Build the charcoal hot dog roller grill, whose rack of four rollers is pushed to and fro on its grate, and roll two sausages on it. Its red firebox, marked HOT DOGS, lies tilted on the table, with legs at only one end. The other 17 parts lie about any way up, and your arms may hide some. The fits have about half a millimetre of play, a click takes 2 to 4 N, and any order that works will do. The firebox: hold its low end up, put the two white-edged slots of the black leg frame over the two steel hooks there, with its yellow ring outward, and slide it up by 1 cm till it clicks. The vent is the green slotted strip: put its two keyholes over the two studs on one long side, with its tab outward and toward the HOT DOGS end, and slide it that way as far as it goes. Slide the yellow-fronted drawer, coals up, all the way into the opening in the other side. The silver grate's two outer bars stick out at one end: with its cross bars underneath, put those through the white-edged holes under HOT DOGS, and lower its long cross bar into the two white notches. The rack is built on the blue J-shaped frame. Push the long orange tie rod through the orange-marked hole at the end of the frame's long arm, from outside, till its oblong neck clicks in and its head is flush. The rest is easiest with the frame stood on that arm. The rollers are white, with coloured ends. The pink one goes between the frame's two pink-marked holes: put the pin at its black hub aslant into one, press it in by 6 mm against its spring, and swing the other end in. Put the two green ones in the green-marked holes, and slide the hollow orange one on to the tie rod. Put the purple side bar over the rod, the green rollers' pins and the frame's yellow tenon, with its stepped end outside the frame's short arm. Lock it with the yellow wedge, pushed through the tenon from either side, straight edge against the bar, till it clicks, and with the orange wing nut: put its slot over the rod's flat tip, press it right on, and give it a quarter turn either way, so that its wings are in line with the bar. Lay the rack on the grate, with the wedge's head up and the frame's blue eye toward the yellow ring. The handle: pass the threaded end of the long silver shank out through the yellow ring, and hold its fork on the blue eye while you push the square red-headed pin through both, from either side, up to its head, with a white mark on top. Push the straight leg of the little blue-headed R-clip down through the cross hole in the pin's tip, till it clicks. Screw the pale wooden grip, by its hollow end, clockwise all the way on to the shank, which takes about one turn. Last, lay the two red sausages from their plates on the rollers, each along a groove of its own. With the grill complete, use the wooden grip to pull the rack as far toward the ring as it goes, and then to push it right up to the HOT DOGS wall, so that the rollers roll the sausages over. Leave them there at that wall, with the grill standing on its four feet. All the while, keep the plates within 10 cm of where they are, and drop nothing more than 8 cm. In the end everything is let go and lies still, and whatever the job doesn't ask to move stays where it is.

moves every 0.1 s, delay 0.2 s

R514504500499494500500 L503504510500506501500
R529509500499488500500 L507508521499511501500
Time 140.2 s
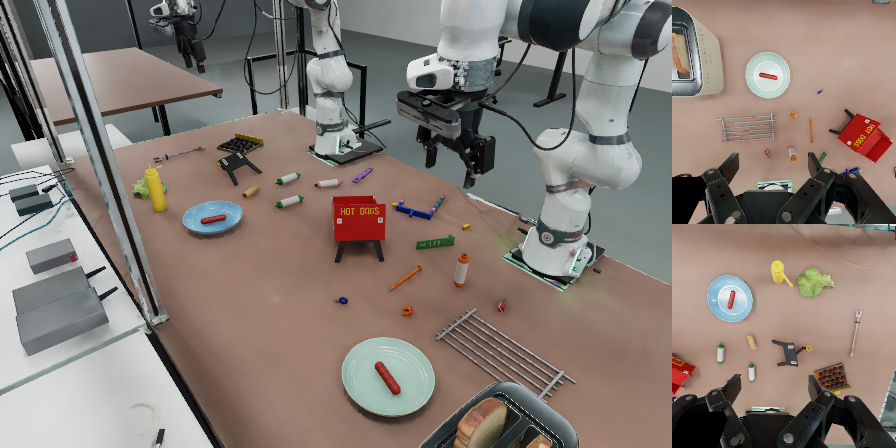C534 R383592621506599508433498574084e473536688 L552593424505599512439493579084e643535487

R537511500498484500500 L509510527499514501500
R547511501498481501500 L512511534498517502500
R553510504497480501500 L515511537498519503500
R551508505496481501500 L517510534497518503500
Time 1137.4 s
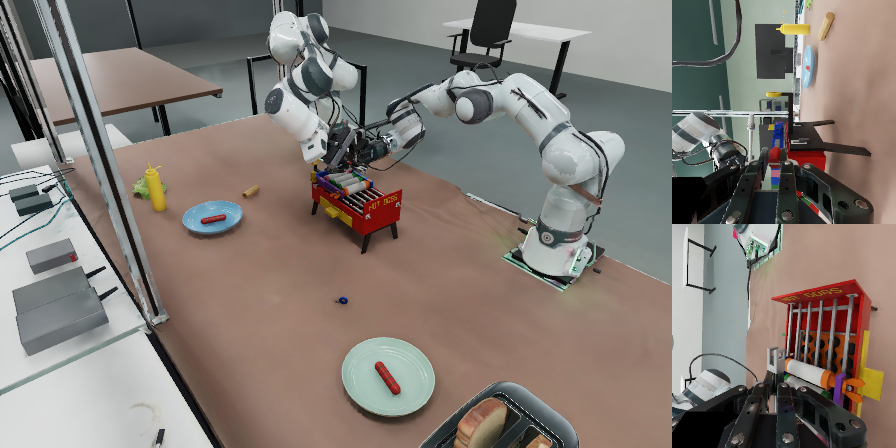C534 R517648549562570536447571453007e468568640 L512665598432500427498600501015e615600567

R495514511
R495511512
R494509512
R495507512
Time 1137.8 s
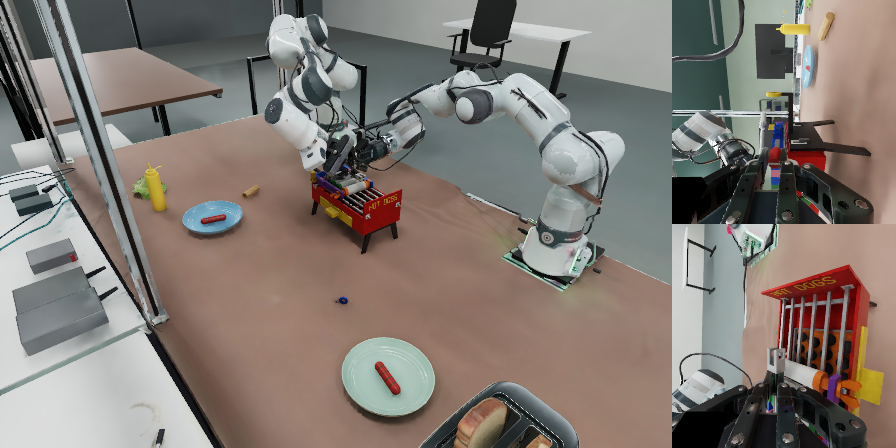C534 R517653550562570536447571453007e467569640 L512665598432500427498600501015e615600567

R494505513
R494504514
R494502514
R495500512
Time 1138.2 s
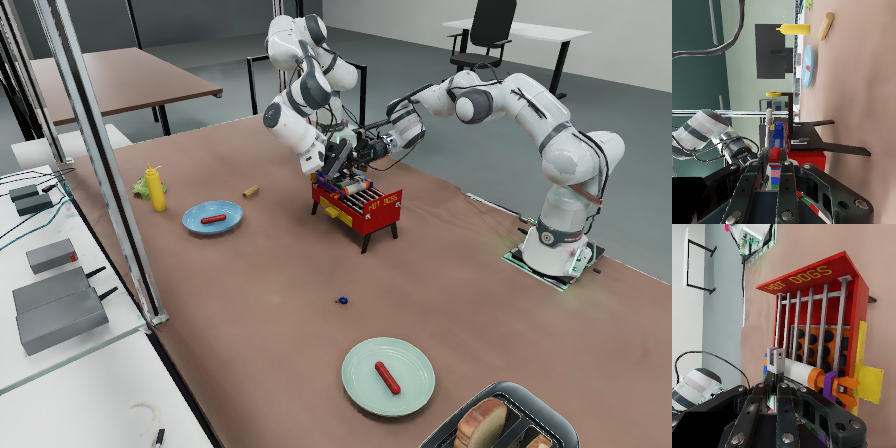C534 R515656552562569536447571454007e466569640 L512665598432500427498600501015e615600567

R496498511
R497496510
R498496510
R498496510
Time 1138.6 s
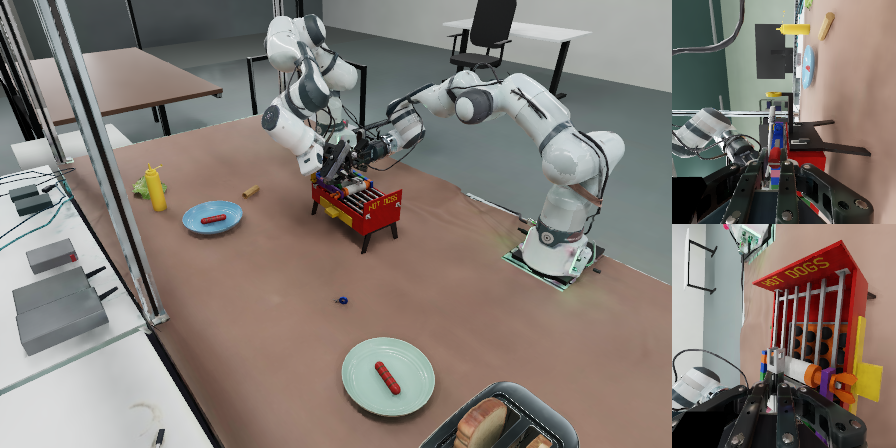C534 R515658553563569536448572454007e466569641 L512665598432500427498600501015e615600567

R498496510
R498495509
R498495509
R498495509
R498495509
R499495508
R499495508
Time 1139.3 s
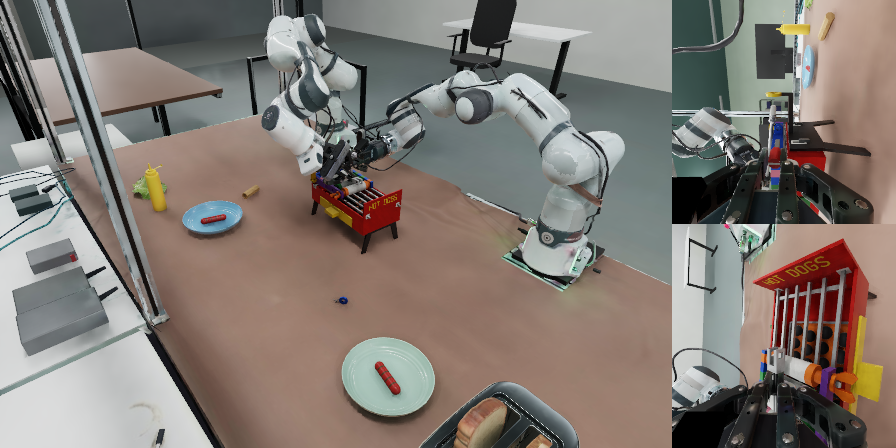C534 R514658553562569536448571453007e465569641 L512665598432500427498600501015e615600567

R499495508
R499496508
R499496508
R499495508
R499495508
R499495508
R499495508
R499495508
R499495507
R499496505
R499498503
hold
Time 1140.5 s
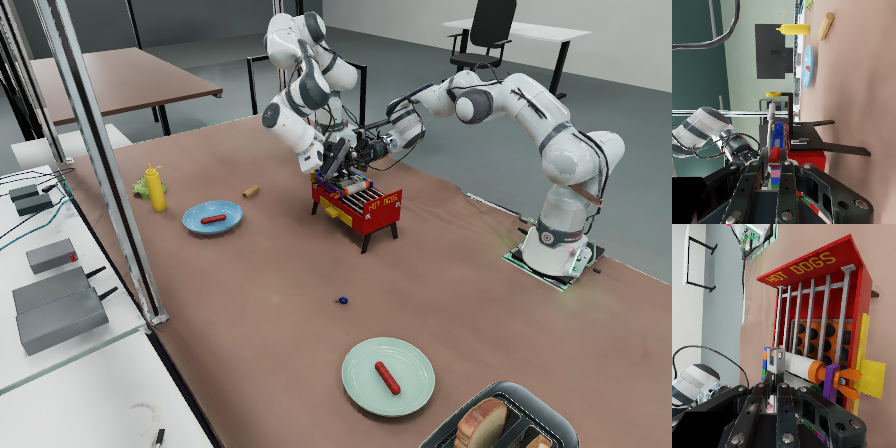C534 R514657554562570536448571452007e465567642 L512665598432500427498600501015e615600567

hold
hold
hold
hold
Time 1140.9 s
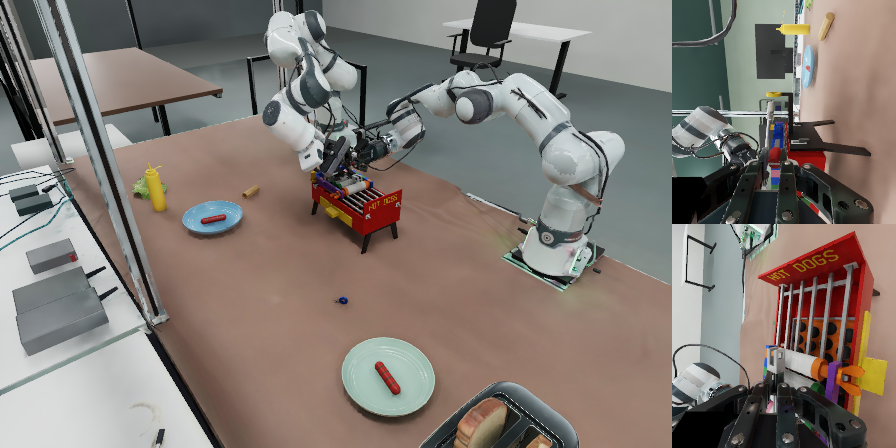C534 R514656555561570536448570452007e465566643 L512665598432500427498600501015e615600567

hold
R499502501
R497502502499500499493
R498502502
R498501502
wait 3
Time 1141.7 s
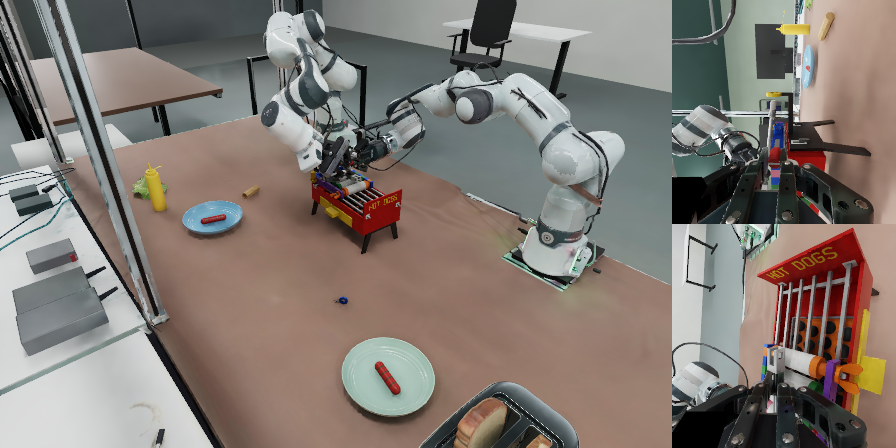C534 R513657556562570536449570451007e465566643 L512665598432500427498600501015e615600567

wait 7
R498500502
R497500505
R496500505
R497500504
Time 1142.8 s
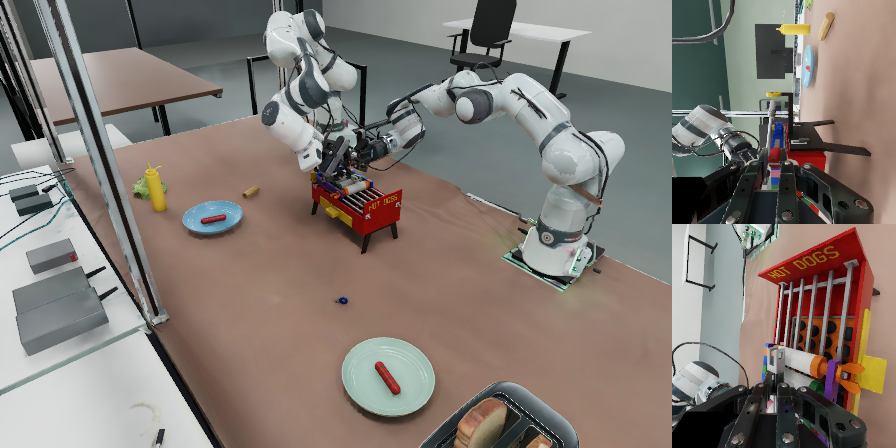C534 R513657556562570536449570451007e465565644 L512665598432500427498600501015e615600567

R499499502
hold
hold
hold
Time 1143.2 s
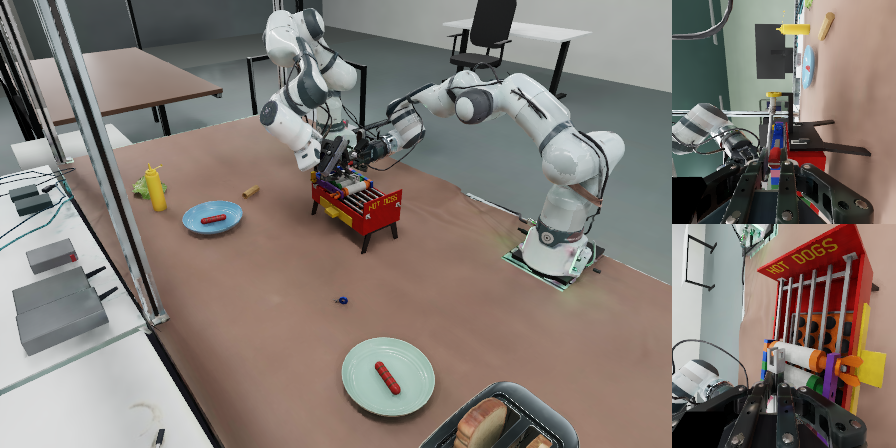C534 R512657557562570536448570451007e464565645 L512665598432500427498600501015e615600567

hold
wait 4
R501500500
hold
hold
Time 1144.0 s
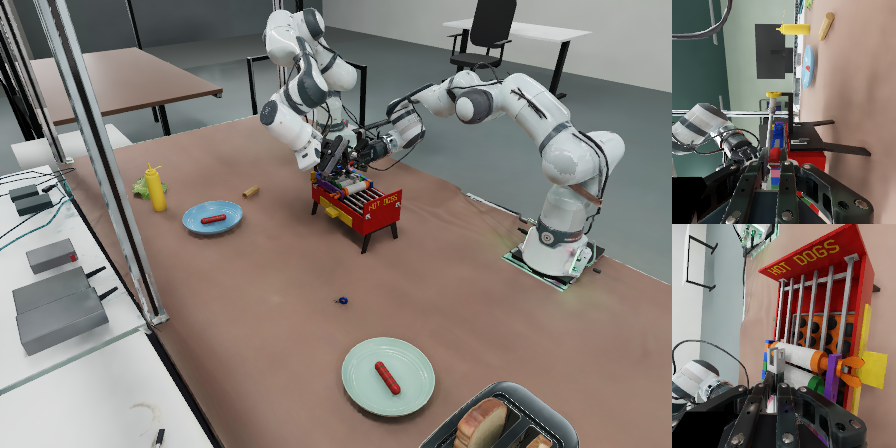C534 R512657557562570535449570451007e464564645 L512665598432500427498600501015e615600567

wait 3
R498501503
R497501505499501499493
R496501506
R496501505
R496500504
R498499502
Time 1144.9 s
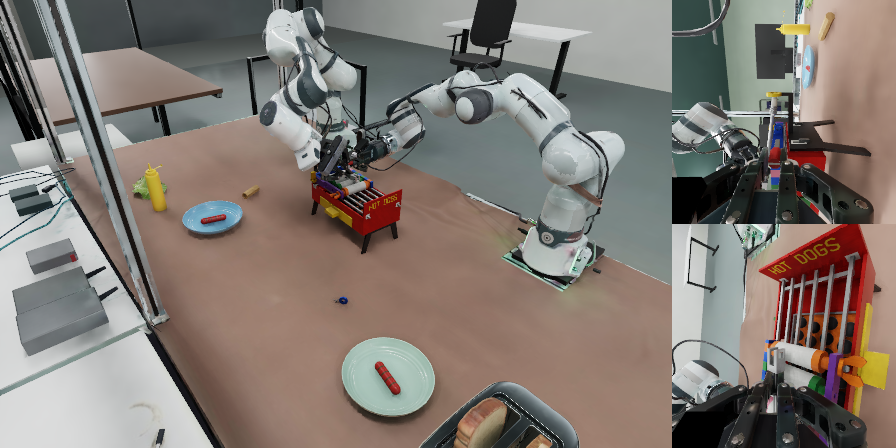C534 R512657558563570535449571451007e464564645 L512665598432500427498600501015e615600567

hold
hold
R498499503
R496500505
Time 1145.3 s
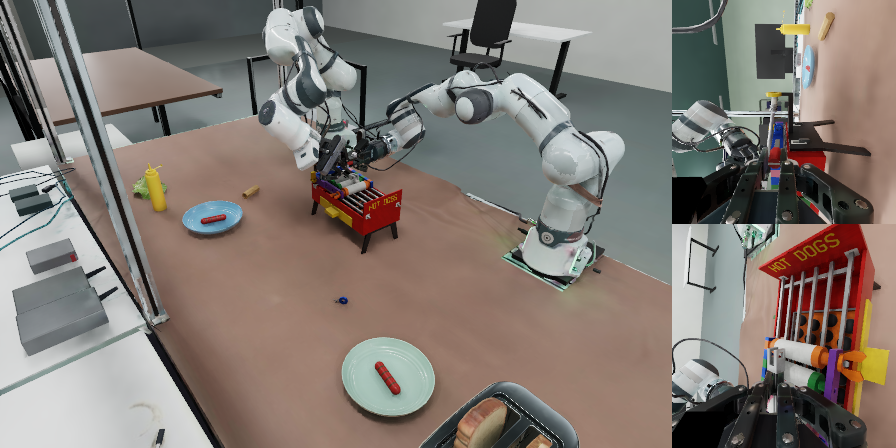C534 R512657559563570534449571451007e464563646 L512665598432500427498600501015e615600567

R495500506
R494500507
R494499508
R495499507
R497499505
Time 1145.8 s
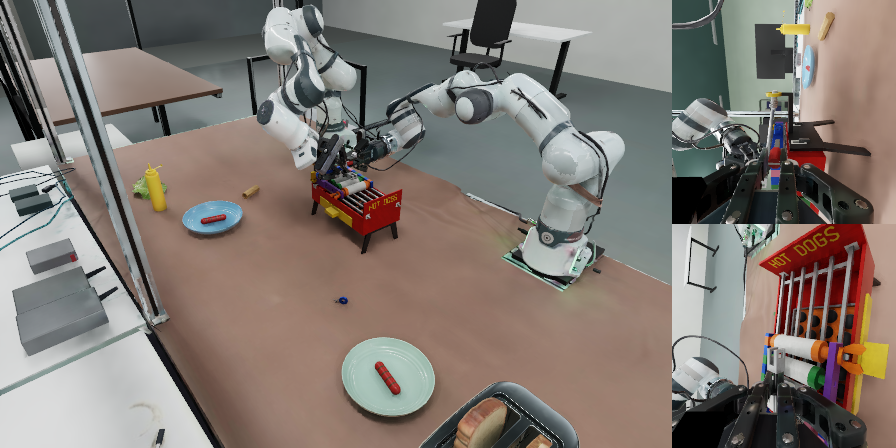C534 R510657560563570534449571451007e464562647 L512665598432500427498600501015e615600567

R499499503
hold
hold
hold
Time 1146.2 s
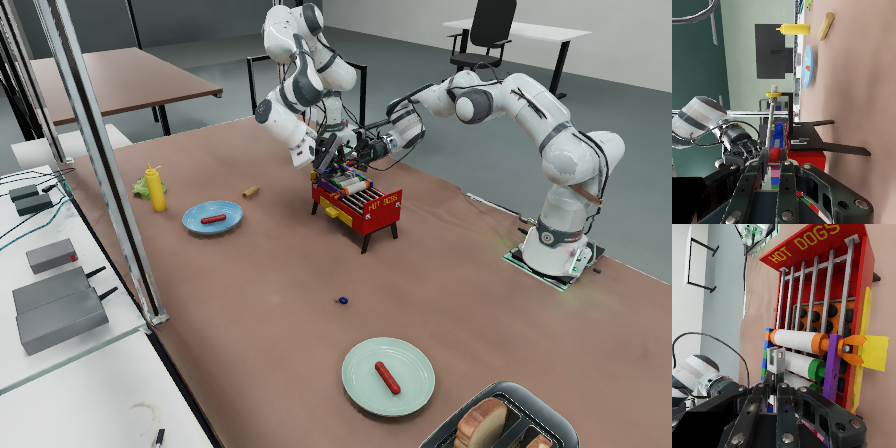C534 R509657562563570534449571451007e463561649 L512665598432500427498600501015e615600567

R499500502499499499493
R497500504
R496500506
R495500507
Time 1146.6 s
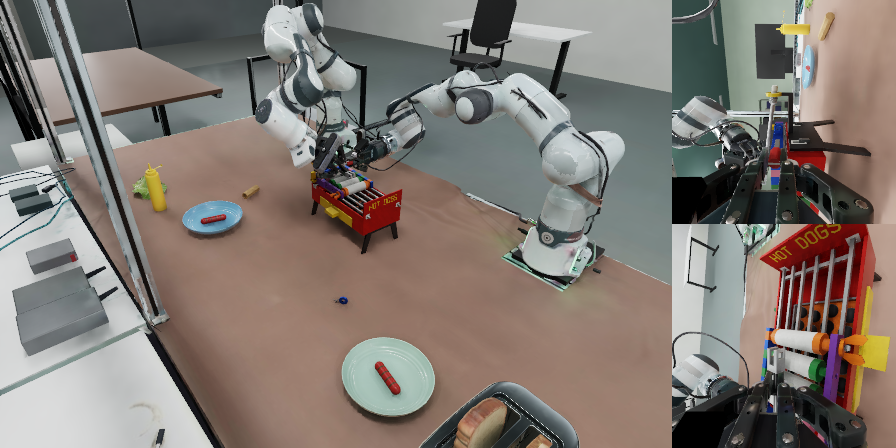C534 R509657562563570534449571451007e463561649 L512665598432500427498600501015e615600567

R495500508
R496500507
R497499505
R499499503
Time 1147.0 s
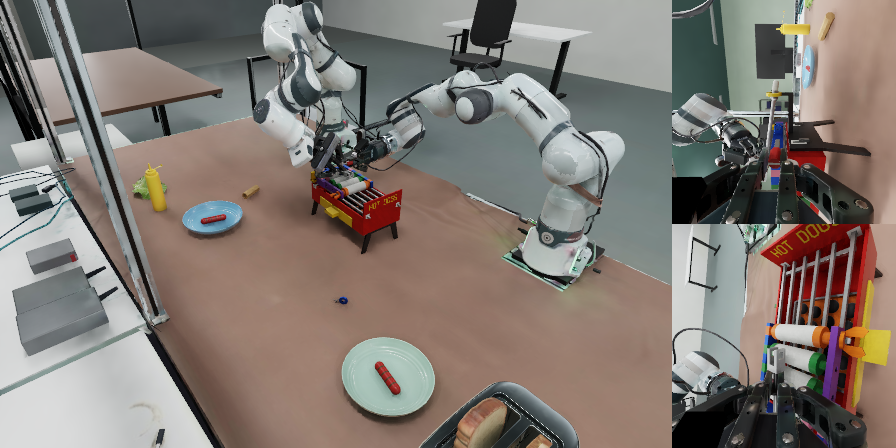C534 R507657564563569534450571450008e463560650 L512665598432500427498600501015e615600567

hold
hold
hold
hold
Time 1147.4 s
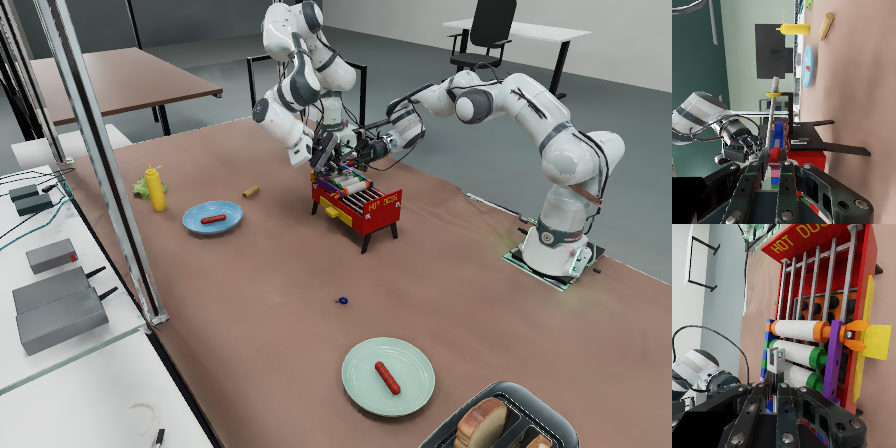C534 R507658565563569534450571450008e463559651 L512665598432500427498600501015e615600567

hold
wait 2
R498500502499501500493
R496500504
R495500506
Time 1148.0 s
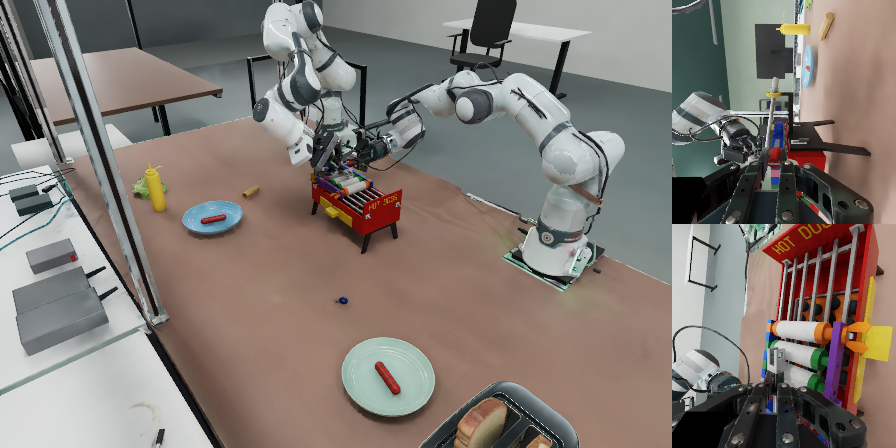C534 R507657565563569534450570450008e463559651 L512665598432500427498600501015e615600567

R495500508
R497500506
R499500504
hold
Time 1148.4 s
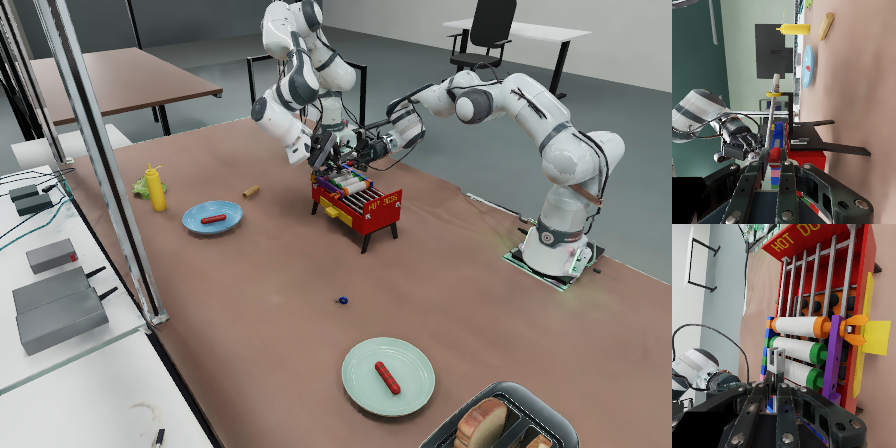C534 R505657566564570533449570450008e462558652 L512665598432500427498600501015e615600567

hold
hold
hold
hold
